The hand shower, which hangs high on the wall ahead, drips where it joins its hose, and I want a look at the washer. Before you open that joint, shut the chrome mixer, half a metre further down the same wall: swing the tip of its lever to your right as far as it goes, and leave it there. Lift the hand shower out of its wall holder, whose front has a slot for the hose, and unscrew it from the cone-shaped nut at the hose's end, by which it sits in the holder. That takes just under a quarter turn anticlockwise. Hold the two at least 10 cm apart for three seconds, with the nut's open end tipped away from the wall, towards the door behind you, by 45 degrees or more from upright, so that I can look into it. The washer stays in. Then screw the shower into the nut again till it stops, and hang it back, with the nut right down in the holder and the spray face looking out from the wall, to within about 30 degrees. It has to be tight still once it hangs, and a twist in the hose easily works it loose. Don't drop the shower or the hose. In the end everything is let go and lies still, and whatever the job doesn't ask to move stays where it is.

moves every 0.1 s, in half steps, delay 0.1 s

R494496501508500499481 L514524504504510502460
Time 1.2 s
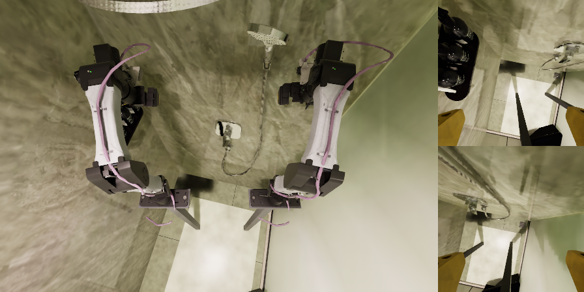C563 R563638368501588548600500498095 L425641371500590544600501499094

R488490502518500498481 L527548509507520505460
R481484504529502495490 L545574514513532510460
R475474505539502495500 L554574523521542513460
R473468509545504493500 L556574533528546516460
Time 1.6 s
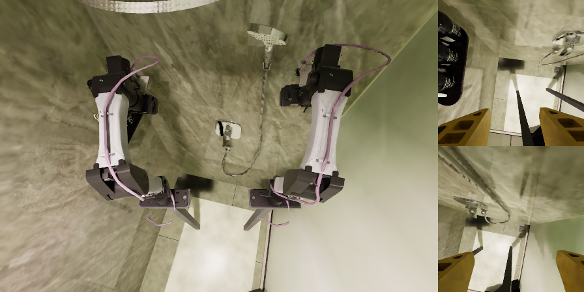C563 R561638367502583555600499498077 L431655370504590543599502486025

R476466515547506494500 L553572541532546516474
R477464519549506494500 L555572547534548516492
R481462522549508494500 L554570549535548514500
R483460522551508494500 L556568549535548514500
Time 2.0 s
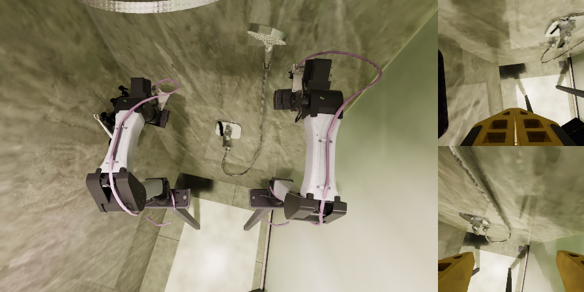C563 R556636367504570571600496499077 L440672372509588547592510463000

R483456522551508494500 L558566550535548514500
R483454522553510496500 L562566550537550513500
R483452520553510496500 L562566550537550513500
R484452518553510496500 L564572550535550510500
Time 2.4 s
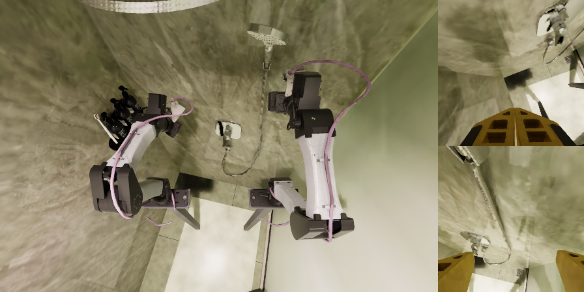C563 R551633369506553585600492498077 L448689374515584552580521443000

R486450518555512497500 L568572551533552510500
R488446517555512497500 L570570551533552508500
R488444515557512499500 L572568551535552508500
R490442513557512499500 L574568552537552507500
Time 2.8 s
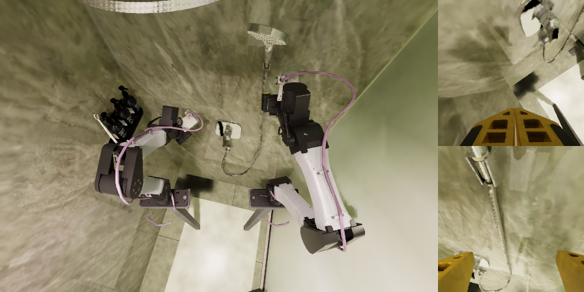C563 R546631370508534594599489496077 L457706377523582553562529427000

R489440511557512499500 L574568550537554507500
R487438508557512497500 L576564552537554507500
R487434506559512497500 L578562552538554505500
R487438504557512497500 L579564548536552502500
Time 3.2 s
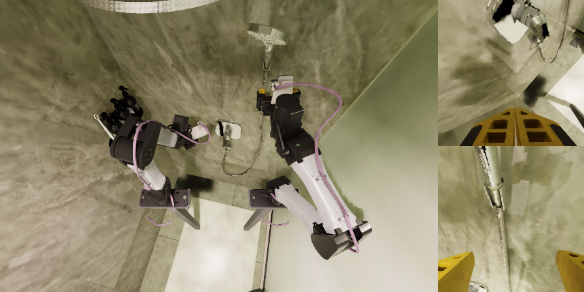C563 R542627372509511599599489492077 L466723381531580552540539417000

R490438501557512499500 L577568546534548502500
R490432497559510499500 L577570546532542500500
R489432495559508499500 L580570552532536498500
R487434492559508499500 L577576548531528496500
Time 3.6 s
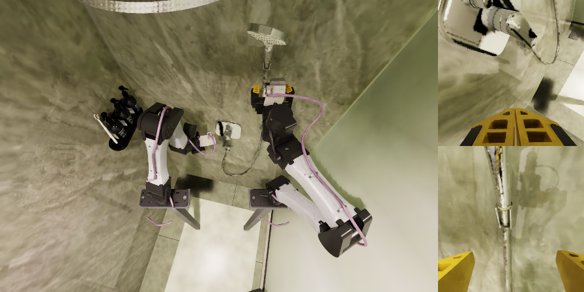C563 R538623373511488599598488487077 L475741383538578550520545413000

R483438492557506499500 L574584539525524495500
R487440488552506500500 L561576532521516495500
R494440483548506502500 L551564528517508494500
R501446478538504505500 L533530524515504494500
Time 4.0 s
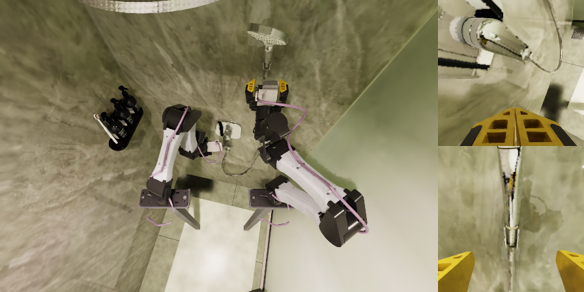C563 R534620376512469594598486483077 L484758385543575550512551414000

R505458478526502505500 L520508521511502495500
R509468479518502504500 L510494515509500495500
R504482486510500503500 L506494513506500497500
R501492490 L507498509
